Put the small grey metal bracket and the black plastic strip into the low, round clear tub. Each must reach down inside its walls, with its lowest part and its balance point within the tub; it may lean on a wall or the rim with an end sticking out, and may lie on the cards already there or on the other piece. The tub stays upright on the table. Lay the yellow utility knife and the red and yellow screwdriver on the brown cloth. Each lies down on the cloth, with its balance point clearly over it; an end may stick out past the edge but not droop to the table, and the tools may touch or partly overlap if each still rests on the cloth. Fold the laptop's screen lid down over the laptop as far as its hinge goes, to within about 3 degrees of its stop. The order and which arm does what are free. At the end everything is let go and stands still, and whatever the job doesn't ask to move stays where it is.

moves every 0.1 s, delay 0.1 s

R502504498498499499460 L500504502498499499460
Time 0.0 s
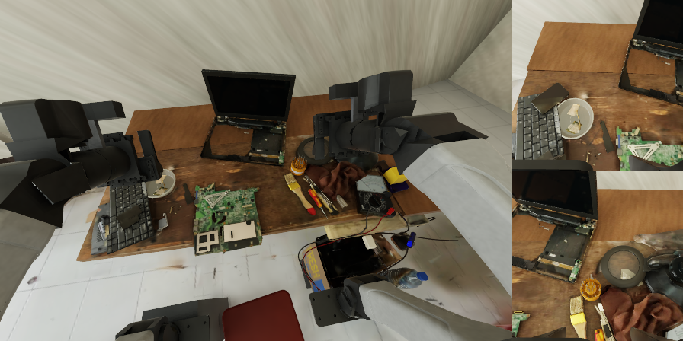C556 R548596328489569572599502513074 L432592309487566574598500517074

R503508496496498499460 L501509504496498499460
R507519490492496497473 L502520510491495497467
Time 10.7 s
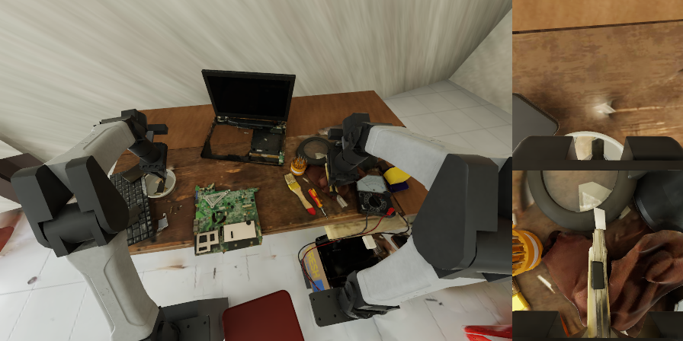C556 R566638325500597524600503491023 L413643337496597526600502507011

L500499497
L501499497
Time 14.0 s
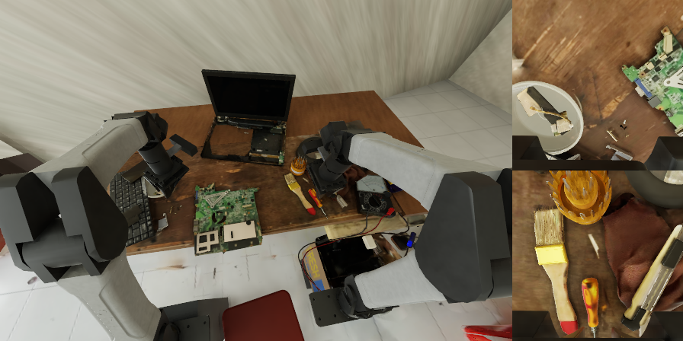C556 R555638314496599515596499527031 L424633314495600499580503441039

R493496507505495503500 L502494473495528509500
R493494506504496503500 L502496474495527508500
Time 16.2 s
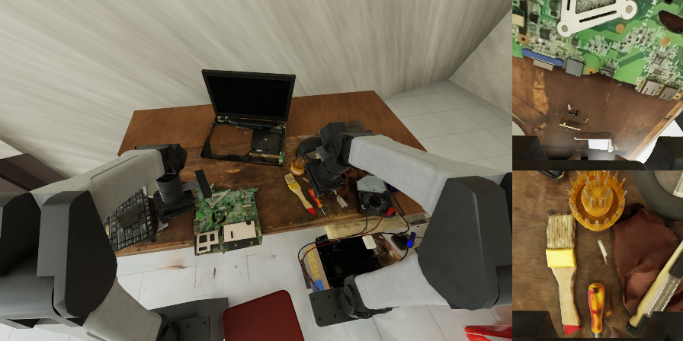C556 R553638316492598519595501532031 L426639298482598491544500410039

hold
hold
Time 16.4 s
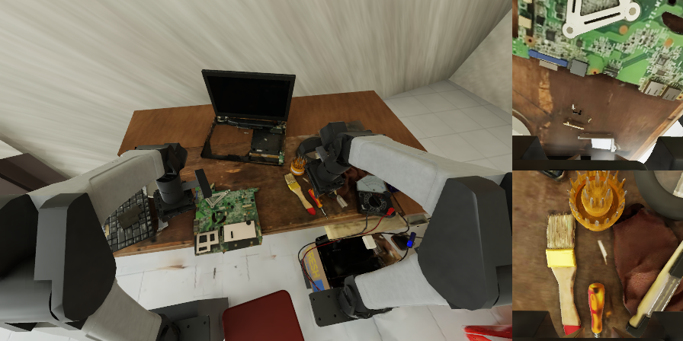C556 R553638316492598519595501532031 L426639299481598492544501410039

L500501498
L500501498
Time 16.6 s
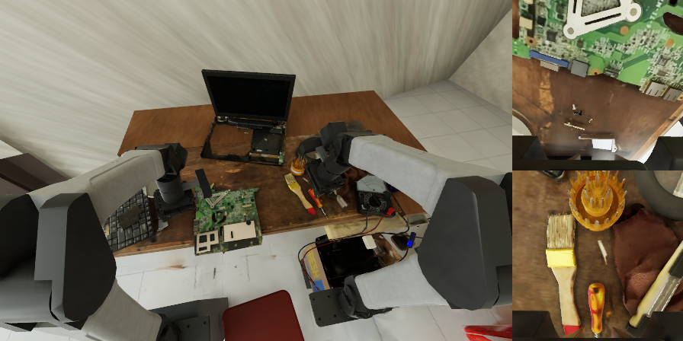C556 R553638316492598519595501532031 L426639299481598492544502410039

L500501498
hold
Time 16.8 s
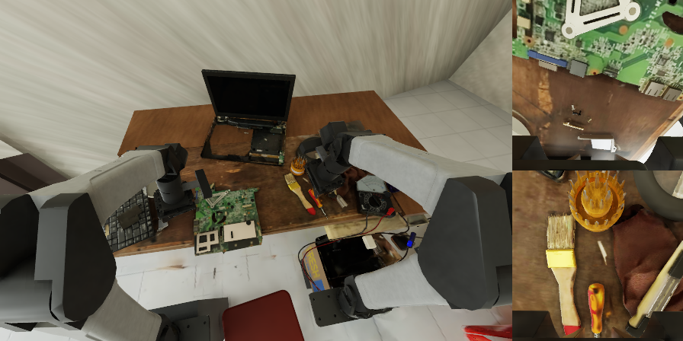C556 R553638316492598519595501533031 L426639299481598492544501410039

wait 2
R500503500 L499503499499500499527
R500506500 L498506499499500499527
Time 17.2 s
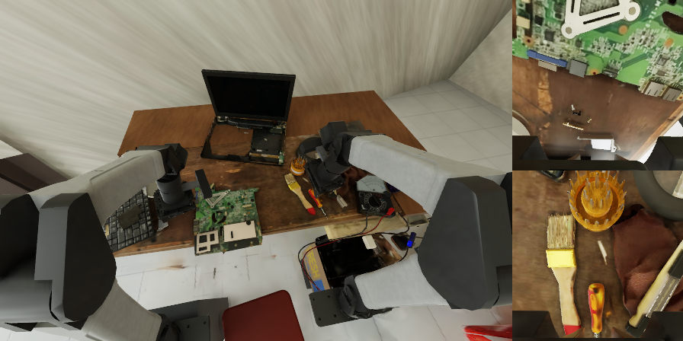C556 R553638316492598519595501533031 L426639299481598492544501410045

R499512500 L497512498499501499515
R499517500 L497516499
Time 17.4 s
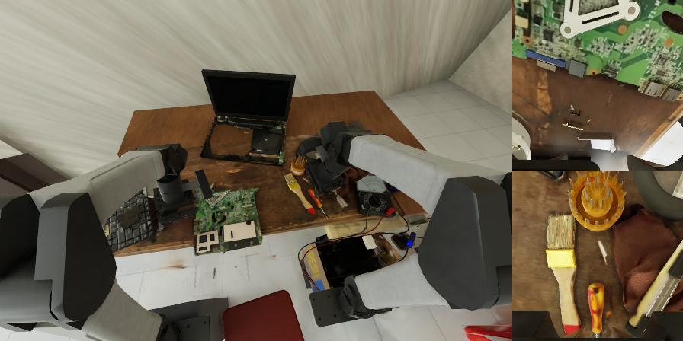C556 R553638316492598519595501533031 L426640299481598492544501410068

R499517500 L497515500
R499521499 L497514502
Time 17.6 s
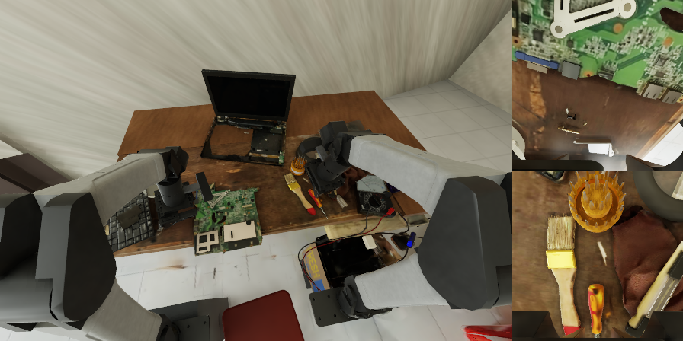C556 R553638316492598520595501533031 L426642298481598492543501410067

R499523498 L496514503500501500500
R499524497 L496516501
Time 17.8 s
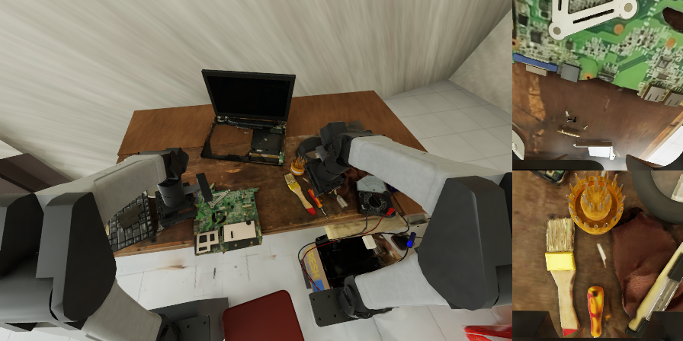C556 R553638317492598520595501533031 L426643298481598493542501409067

R499525497 L495516500
R499526497 L494517500
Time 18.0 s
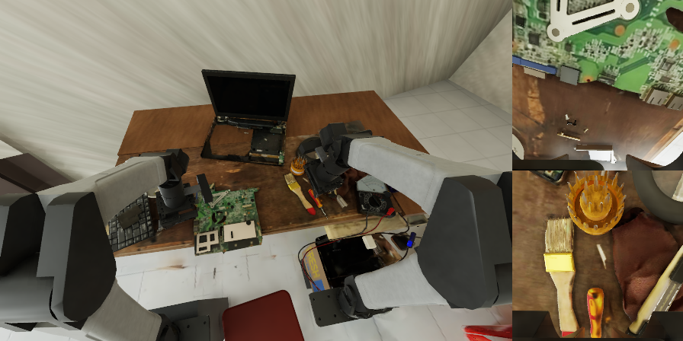C556 R553639317492597521595501533031 L426644298481598493542502409067

R499526496 L494517500498501500500
R499524496 L494516499
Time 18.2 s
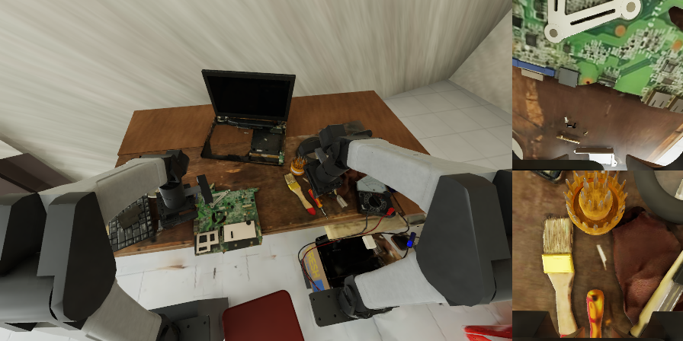C556 R553641317492597521595501533031 L426645298481598494542503409067

R499520496 L495514498497501500500
R499518496 L495512499497500500500
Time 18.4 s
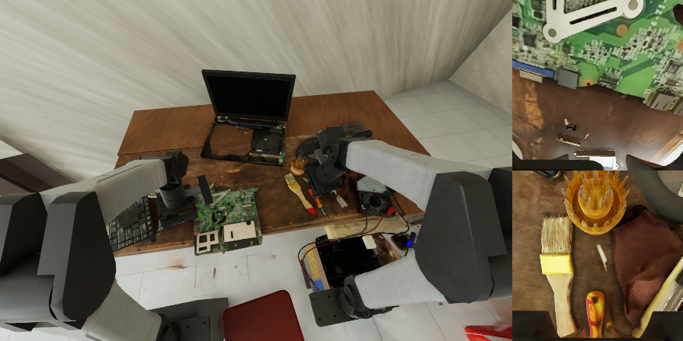C556 R553642317492597521595501533031 L426646298481598495541503409067

R499517496 L495511499497500500500
R499517495 L496510498497500500500
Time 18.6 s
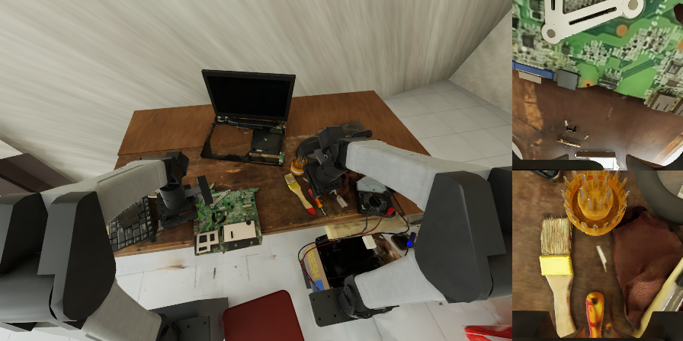C556 R553642317492597521595501533031 L426646299481598495541504409067

R499517494 L496510497496500500500
R499515495 L497509497497500500500
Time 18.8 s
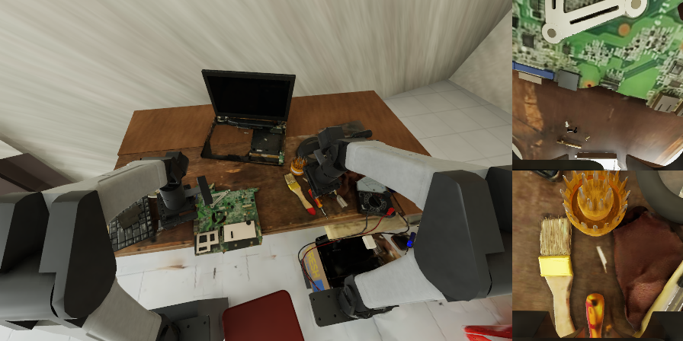C556 R553643317492598521595501533031 L425647299481598495541503409067

R499509497 L498505498
R499503501 L498503499
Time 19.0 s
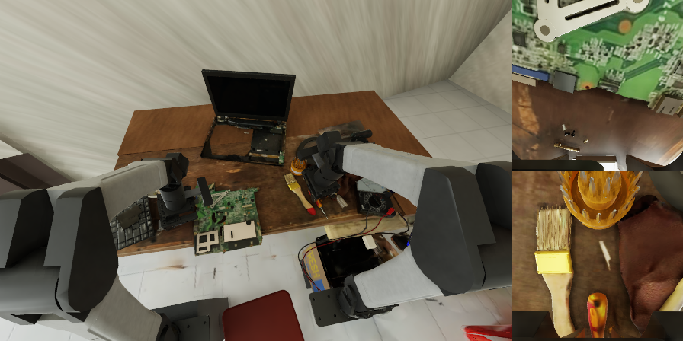C556 R553646316492598518594501533031 L425648298481598493541502409067

R500500502 L498503499
L498503499
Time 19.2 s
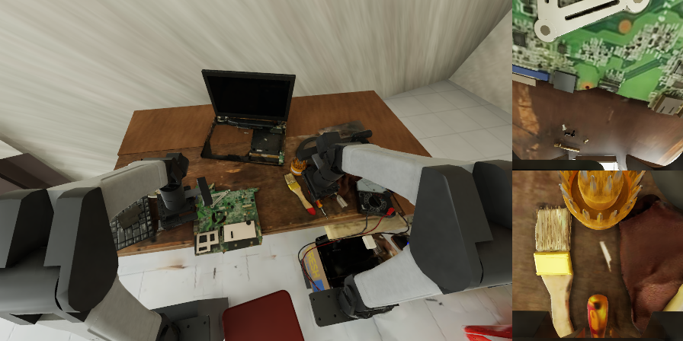C556 R553647316492598519594501533031 L425648298481598493541502409067

L498503499
L498503499
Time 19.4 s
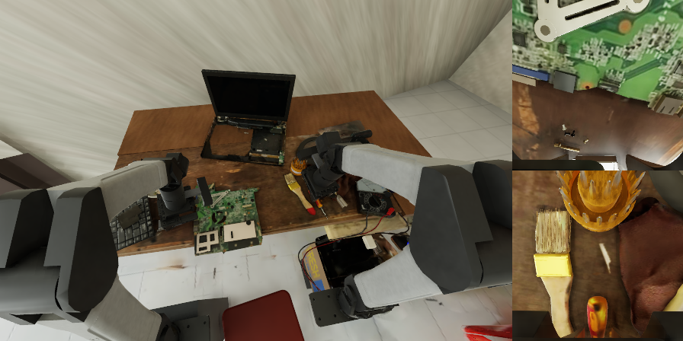C556 R553647316492598519594501533031 L425648298481598493541502409067

L498503499
L498503499
L498503499
L498503499
L498503499
R500500499500501500469 L498503499499500500460
R500500499500501500469 L498503499499500500460
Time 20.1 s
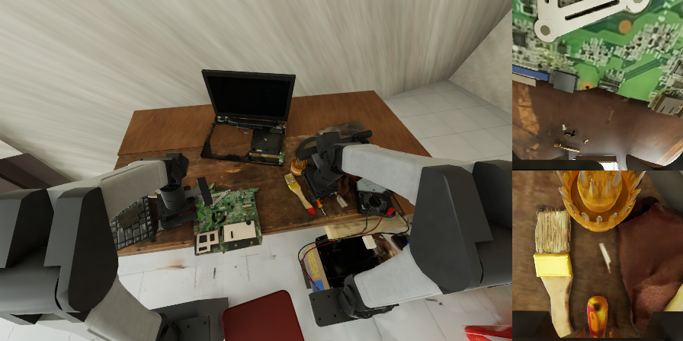C556 R553647316492598519594501533024 L425648298481598493541501409060

R500499499500500500483 L498503501499500500460
R500499499500500500484 L499503501500499500460
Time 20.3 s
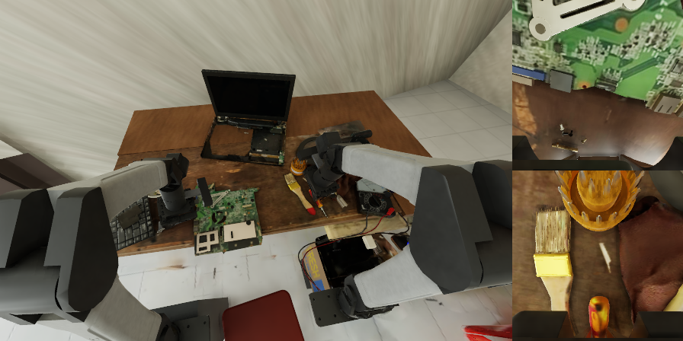C556 R553647316492598519595501532017 L425648298481598493540501409049

R500498500500500500484 L499502502500499500460
R500497500500500500484 L500501502500499500460
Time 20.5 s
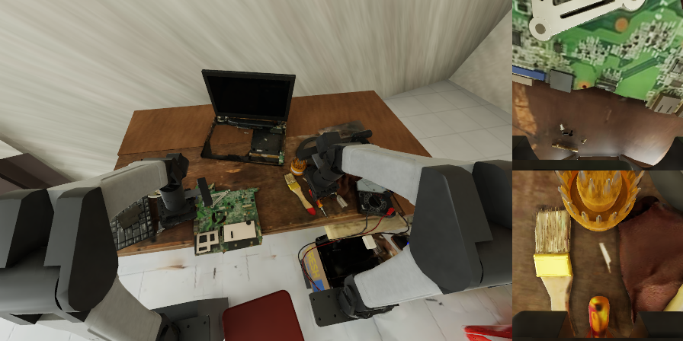C556 R553647316492598519595501532017 L425648298481598493540501409049

R501489502500501500490 L503493506
R501481503500502500490 L506486509500500500490
R504463506499507500490 L506470516500502500490
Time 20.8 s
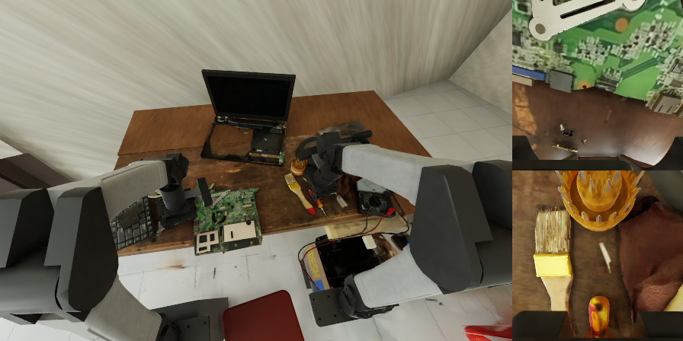C556 R553647316492598518595502532017 L425648298481598493540501409048

R508446510499511500490 L505455521500503500490
R516439517500517500490 L498451527499506500490
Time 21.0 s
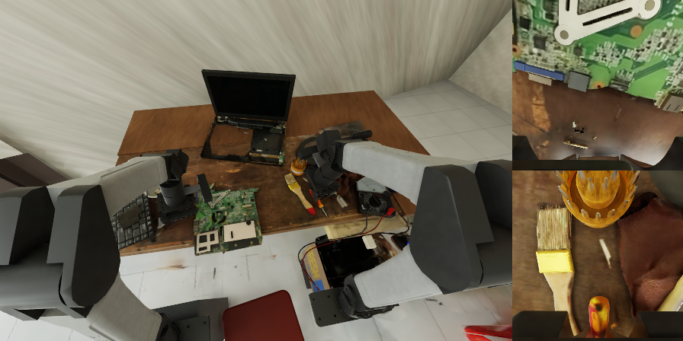C556 R552643316492598516595502530017 L425644302481598495540503409048

R526441516499521499490 L491454529496508500490
R535459512496522499490 L486472528493509500490
